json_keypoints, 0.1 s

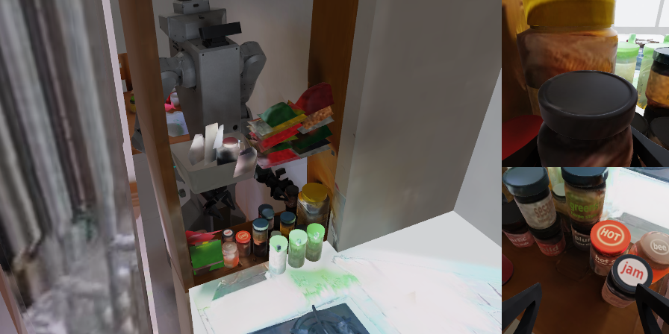R 419 -127 150, 75 38 -54, 46 -89 0, 82. L 435 191 130, 99 16 -3, 16 -99 0, 57. Camera 1735 -724 1374, -73 39 -56, 48 88 0
{"right": {"points": [328.9, -172.5, 215.3, 395.3, -81.3, 150.0, 441.8, -172.1, 150.1]}, "left": {"points": [316.8, 171.6, 134.1, 441.3, 152.3, 129.9, 429.1, 228.8, 130.0]}}

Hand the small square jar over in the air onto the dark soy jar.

{"right": {"points": [326.2, -178.7, 206.8, 395.5, -88.9, 141.6, 439.1, -184.1, 140.8]}, "left": {"points": [318.8, 172.0, 134.6, 442.1, 161.7, 130.8, 432.1, 221.8, 131.0]}}
